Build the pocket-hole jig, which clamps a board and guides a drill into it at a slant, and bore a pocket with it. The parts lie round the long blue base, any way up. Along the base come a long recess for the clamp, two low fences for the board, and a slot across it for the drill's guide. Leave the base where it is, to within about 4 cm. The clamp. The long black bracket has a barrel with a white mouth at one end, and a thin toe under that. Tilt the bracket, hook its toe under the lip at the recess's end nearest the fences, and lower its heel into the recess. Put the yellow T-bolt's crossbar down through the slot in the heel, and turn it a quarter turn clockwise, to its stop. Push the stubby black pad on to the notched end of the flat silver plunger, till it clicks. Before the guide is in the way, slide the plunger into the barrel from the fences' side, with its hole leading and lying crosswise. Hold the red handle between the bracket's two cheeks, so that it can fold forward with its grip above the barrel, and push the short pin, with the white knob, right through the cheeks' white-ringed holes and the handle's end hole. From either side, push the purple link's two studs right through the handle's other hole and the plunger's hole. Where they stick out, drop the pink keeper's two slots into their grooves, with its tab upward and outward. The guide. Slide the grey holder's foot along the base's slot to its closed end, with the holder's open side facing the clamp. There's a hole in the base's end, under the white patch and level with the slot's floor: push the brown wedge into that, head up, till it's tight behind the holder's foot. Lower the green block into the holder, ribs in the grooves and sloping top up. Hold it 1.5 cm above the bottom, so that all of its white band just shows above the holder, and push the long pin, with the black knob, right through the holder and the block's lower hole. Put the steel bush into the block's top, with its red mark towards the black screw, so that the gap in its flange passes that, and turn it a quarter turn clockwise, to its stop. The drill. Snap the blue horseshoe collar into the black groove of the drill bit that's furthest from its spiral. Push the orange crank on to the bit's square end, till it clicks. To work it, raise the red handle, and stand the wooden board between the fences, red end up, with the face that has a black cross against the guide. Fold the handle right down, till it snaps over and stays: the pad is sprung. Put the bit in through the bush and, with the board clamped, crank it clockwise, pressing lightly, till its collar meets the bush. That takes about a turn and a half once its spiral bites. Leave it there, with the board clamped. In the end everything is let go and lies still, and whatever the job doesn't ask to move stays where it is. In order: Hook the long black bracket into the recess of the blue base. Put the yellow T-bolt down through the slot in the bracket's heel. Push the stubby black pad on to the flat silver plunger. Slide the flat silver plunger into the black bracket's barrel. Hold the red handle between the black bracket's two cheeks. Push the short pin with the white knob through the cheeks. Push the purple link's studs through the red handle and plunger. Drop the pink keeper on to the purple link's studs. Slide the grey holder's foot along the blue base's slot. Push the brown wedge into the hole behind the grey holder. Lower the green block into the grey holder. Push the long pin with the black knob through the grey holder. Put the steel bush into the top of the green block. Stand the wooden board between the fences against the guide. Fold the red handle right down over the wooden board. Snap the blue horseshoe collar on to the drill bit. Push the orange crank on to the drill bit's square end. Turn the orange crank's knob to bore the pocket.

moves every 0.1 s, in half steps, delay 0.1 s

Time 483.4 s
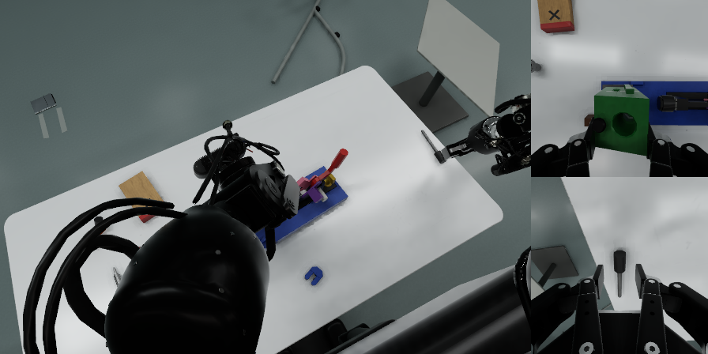C564 R618699366493597524595500530040e647595312 L483669312486597521584500554049e485558258

L501510491
L501510491
L501510491
L501510491
L501510491
L501510491
L501510491
L501510491
L501510491
L501510491
L501504494
L500500496498500499490
L500496496
L501492498
L503492495495498497490
L504494489490498494490
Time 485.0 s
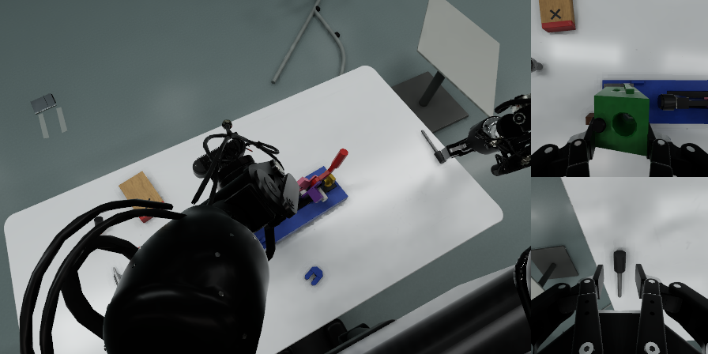C564 R618699366493597524595500530040e647595312 L483668311487597519584501554049e485558257

L504498493493500496490
hold
L504502498
L504502498
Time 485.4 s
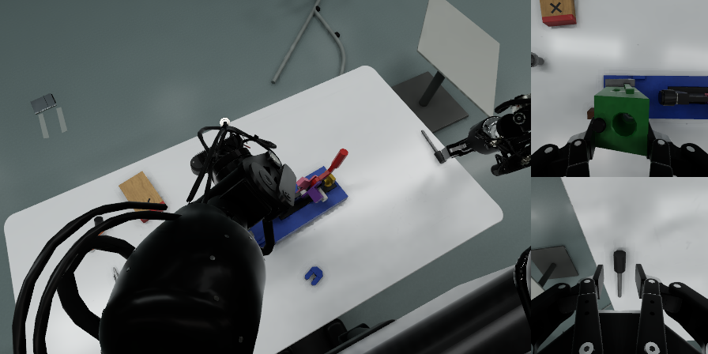C564 R618699366493597524595500530040e647595312 L483668311488598516584501554049e484558257

L504502498
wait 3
L501504498
L500506500
L500506500
L499506502
L499506502
L499506502
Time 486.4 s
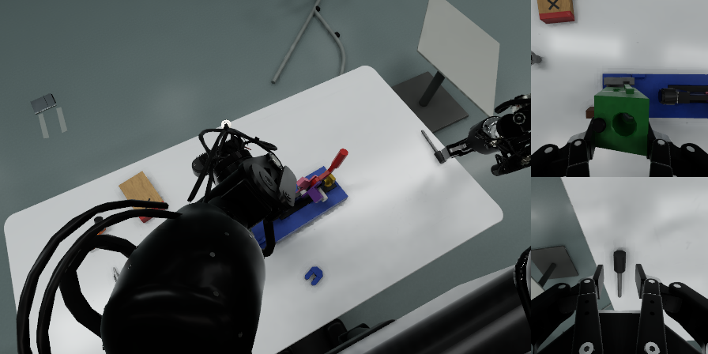C564 R618699366493597524595500530040e647595312 L483669311488598516584501554049e484559258

L500506500
L501506498
L502506497
L502504497
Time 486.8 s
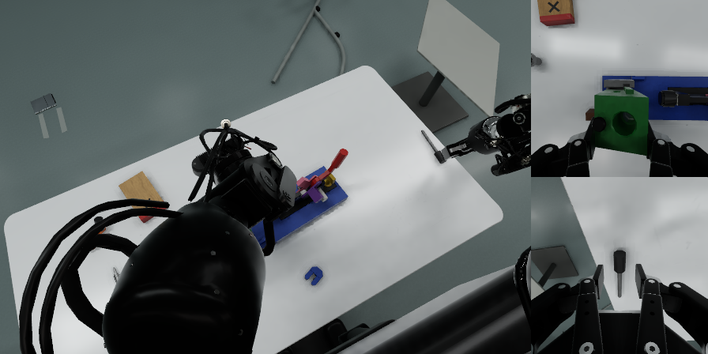C564 R618699366493597524595500530040e647595312 L483669311488598517584501554049e484559258

L502504497
L502504497
L502504497
L502504497
L502504497
L502504497
L502504497
L502504497
L502504497
L501504498
L499502502
L498502503
L497500505
hold
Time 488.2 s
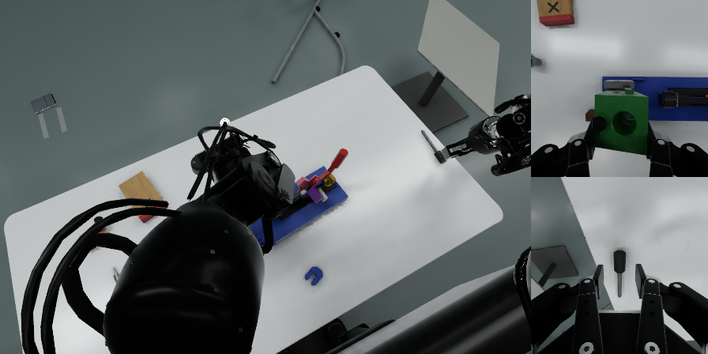C564 R618699366493597524595500530040e647595312 L483669312488598516584501554049e484559258

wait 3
L498498499
L498496499
L497496501
L497496505
L496496507
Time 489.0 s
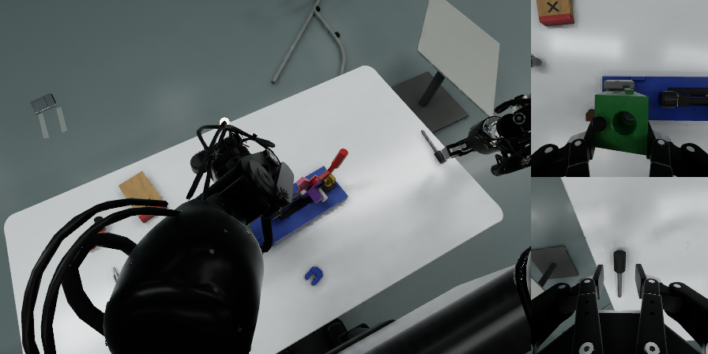C564 R618699366493597524595500530040e647595312 L483669312489598516584501554049e484560259

L495498509
L495498504
L498498503
L498498503e509498501
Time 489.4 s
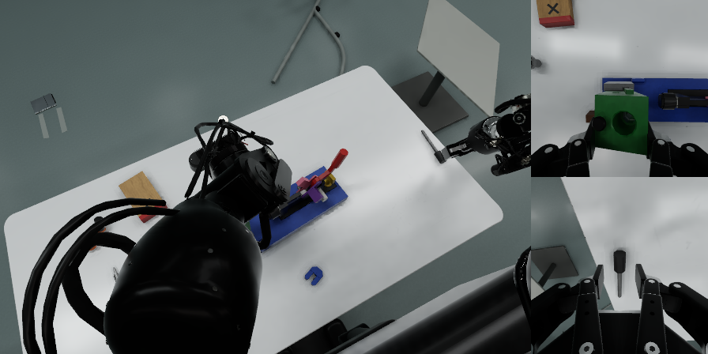C564 R618699366493597524595500530040e647595312 L482669313489598515584501554049e484560259

L498498503
L498496503
L498494503
L498496503
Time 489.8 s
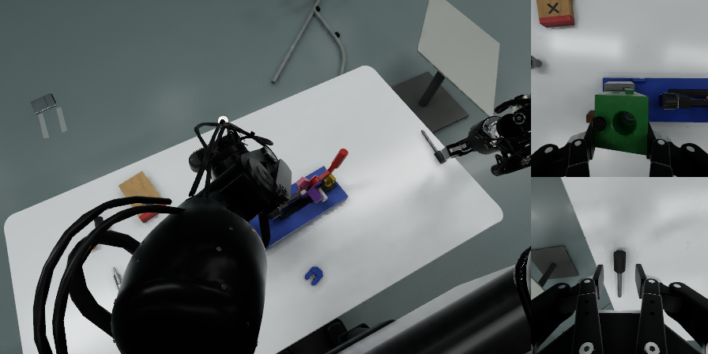C564 R618699366493597524595500530040e647595312 L482669313489598515584501554049e485560259

L499498502
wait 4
L500502500
L501504498502500501490
L501506498
L502508497503500502490
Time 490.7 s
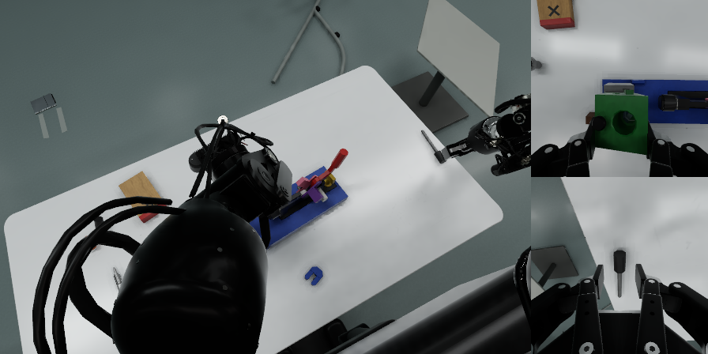C564 R618699366493597524595500530040e647595312 L482669313488598517584501554049e485560259

L503508495505500503490
L504508493505500503490
L504510493505500503490
L506510494505502503490
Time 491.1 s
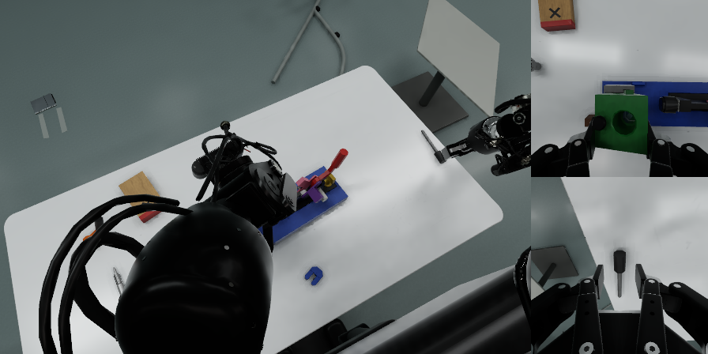C564 R618699366493597524595500530040e647595312 L482671312486597521584501555049e486559259

L505506496
L502502497e491502499
L504502498e491502499
L504502498
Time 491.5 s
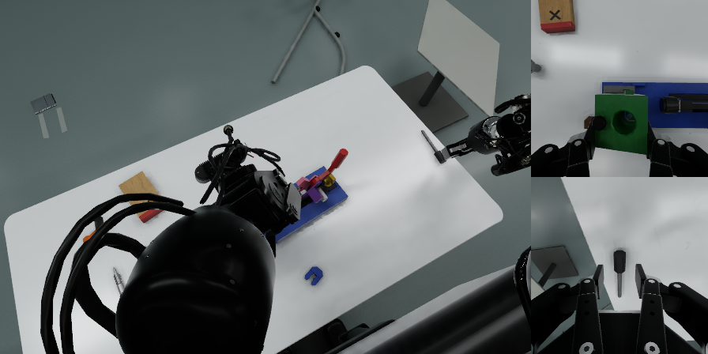C564 R618699366493597524595500530040e647595312 L482671312485596522584501554049e486559259

hold
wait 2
L504512498502500501490
L504524498504500500490
L502532497
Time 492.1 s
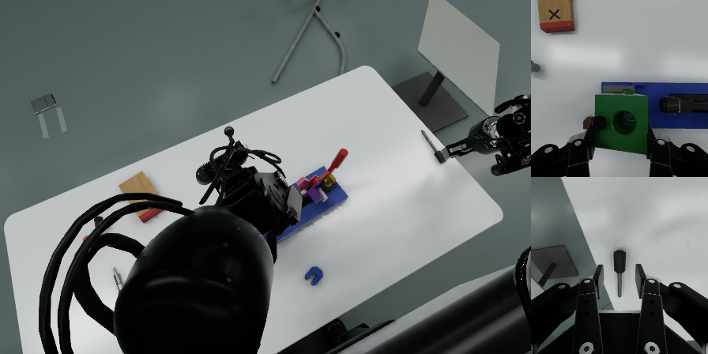C564 R618699366493597524595500530040e647595312 L483673312484596524584500554049e485560260

L502532497
L501522498e480520509
L500518500502500501490e477518507
L500518500
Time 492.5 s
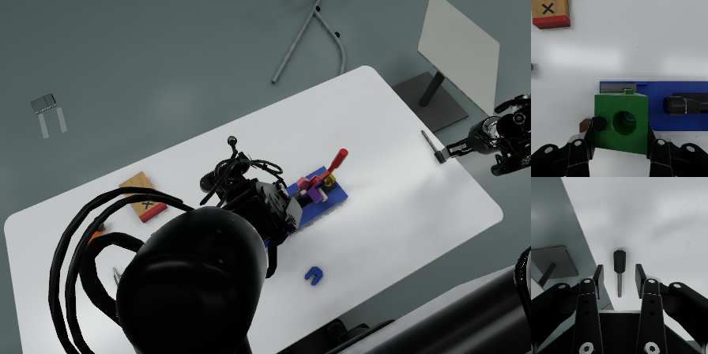C564 R618699366493597524595500530040e647595312 L483678311484596525584500554049e484564262

L500518500
L500516500
L500508500
L499508502e486512504
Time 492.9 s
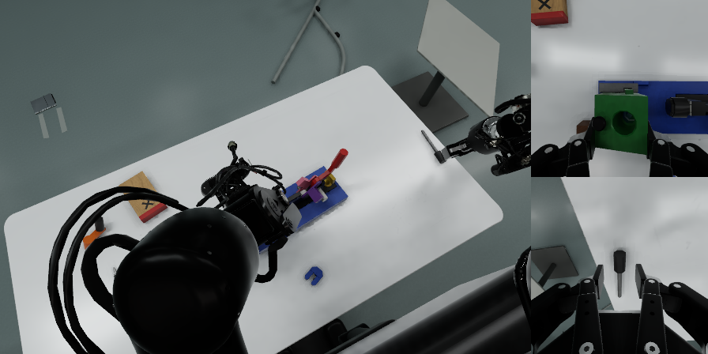C564 R618699366493597524595500530040e647595312 L483681311484596525584500554049e482566263

L499512502e484516504
L500512500
L500506500
hold
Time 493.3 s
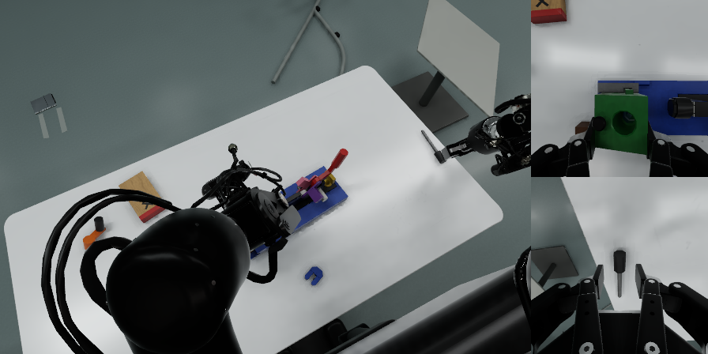C564 R618699366493597524595500530040e646595313 L483683311484596525584500554049e481568263

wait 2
R498518503
R496532507
R499536502
R502524501
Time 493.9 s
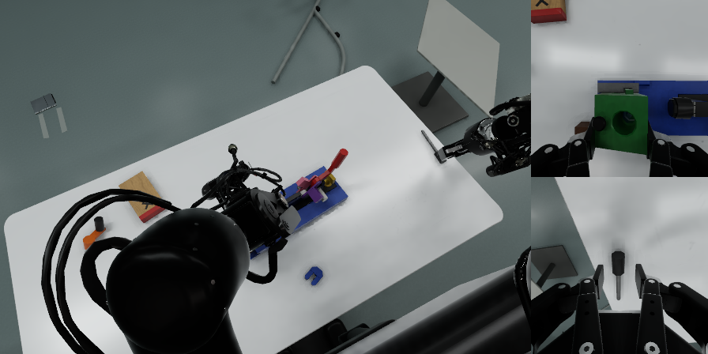C564 R617704368492597524595500530040e645597314 L483683311484596525584500554049e481568264

R502520501
R502518504
R502518501
R502518501
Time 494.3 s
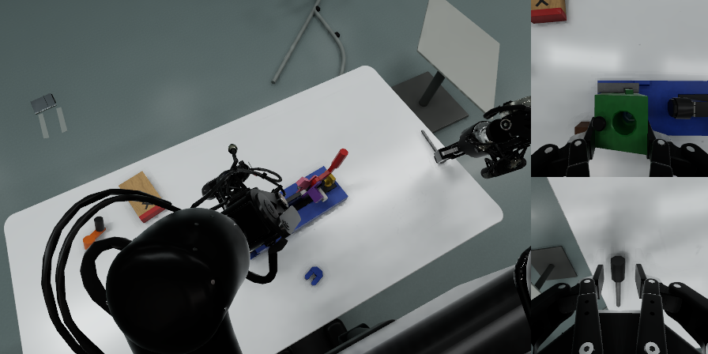C564 R616707369492597524595500530040e643599316 L483683311484596525584500554049e481568264

R502518501e486502512
R502516501e484502511
R501510503
R499506502
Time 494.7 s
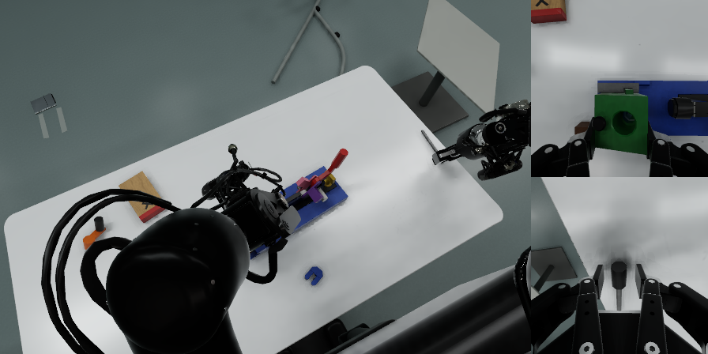C564 R616710369493597524595500531040e641600318 L483683311484596525584500554049e481568264

hold
hold
hold
hold
hold
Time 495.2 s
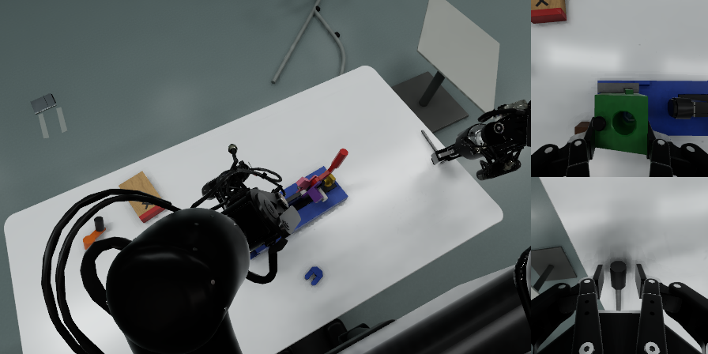C564 R616710369493597524595500531040e641601318 L483683311484596525584500554049e481568264

hold
hold
R500500500499500502460
R500500500499500502460
R503500499500500500473
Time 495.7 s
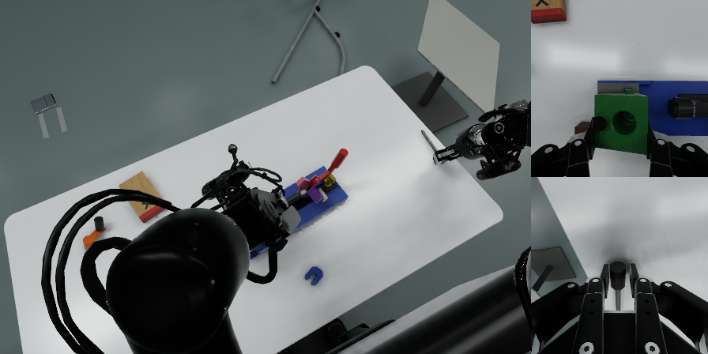C564 R616710369492597524595501530018e641601318 L483683311484596525584500554049e481568264

R503500499500500500482
R503500499498500499482
R503500499498500499482
hold
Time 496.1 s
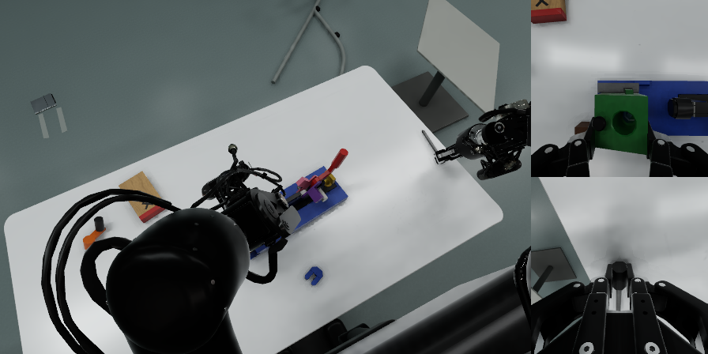C564 R617710369492597523595500530018e641600318 L483683311484596525584500554049e481568264

hold
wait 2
R499470502
R499440502
R499452506
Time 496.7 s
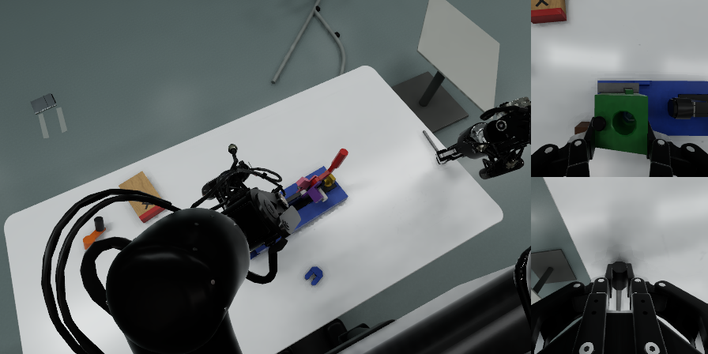C564 R617705368493597522595500531018e642599317 L483683311484596525584500554049e481568264

R496480507
R496496502
R498496503
R498496503
R498496503
R498496503
hold
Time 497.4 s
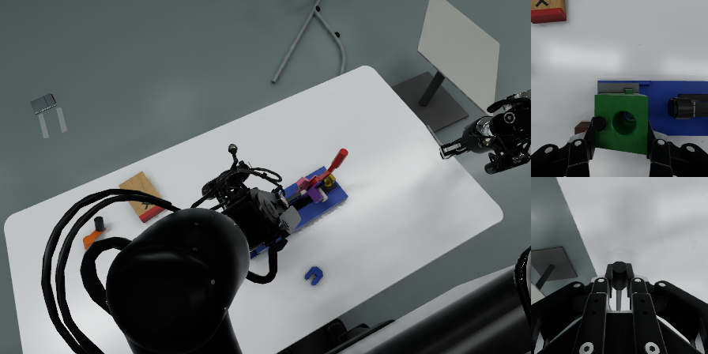C564 R617703369492597523595500531018e644596315 L483683311484596525584500554049e481568264

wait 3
R481482484500498504490 L499498502
R464464467499494509490
R456456460498492511490
R454466456498492511490
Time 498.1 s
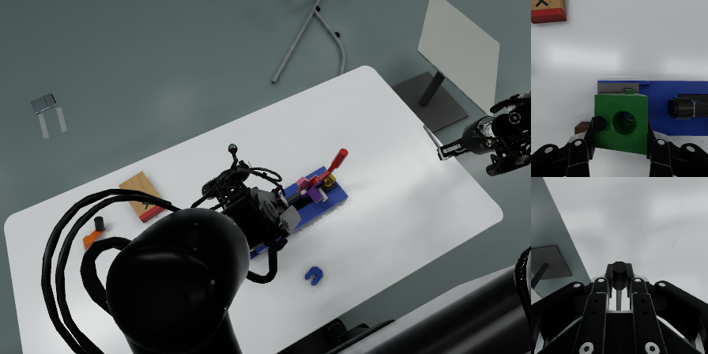C564 R611697364487597522594505533018e646593313 L483683311484596525584500554049e481568264

R448476455498490511490
R445480451496490511490
R466488471498494508490
R466492471498496508490
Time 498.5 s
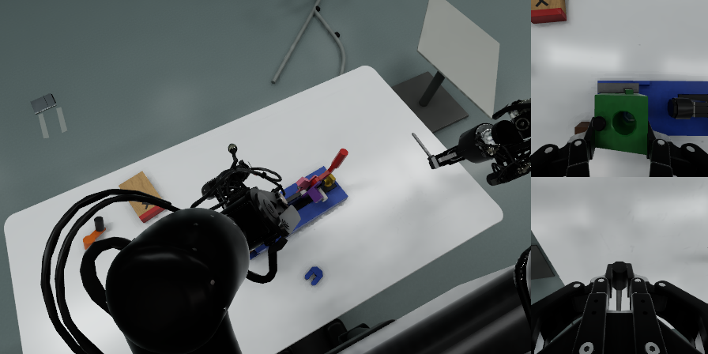C564 R601693355479596519591512539018e648591310 L483683311484596525584500554049e481568264

R455490459497494510490
R443488450497492512490
R465492470498494508490
R466496468498494508490
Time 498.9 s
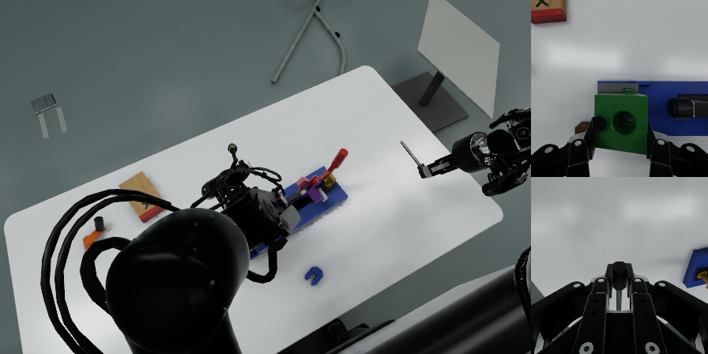C564 R593691348472595516589519542018e649590309 L483683311484596525584500554049e481568264

R453494458496494511490
R445494449495494513490
R467498469496496507490
R465500465495496509490
